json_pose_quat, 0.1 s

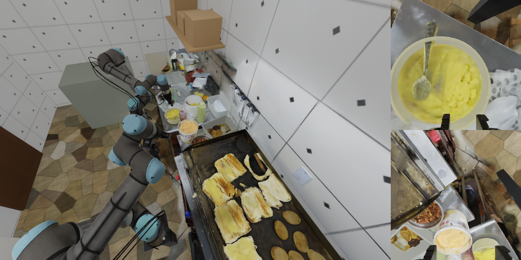R 187 -146 550, 26 42 -87, -85 53 0, 65. L 332 436 253, 14 13 -98, -43 90 6, 32. Camera 203 -687 1232, 20 59 -78, 95 -32 0
{"right": {"position": [0.187, -0.146, 0.550], "rotation": [0.223, -0.469, 0.845, 0.127], "gripper": 0.065}, "left": {"position": [0.332, 0.436, 0.253], "rotation": [0.082, -0.220, 0.971, 0.047], "gripper": 0.032}}

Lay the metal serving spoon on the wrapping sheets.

{"left": {"position": [0.322, 0.365, 0.204], "rotation": [0.070, -0.119, 0.990, 0.009], "gripper": 0.031}}
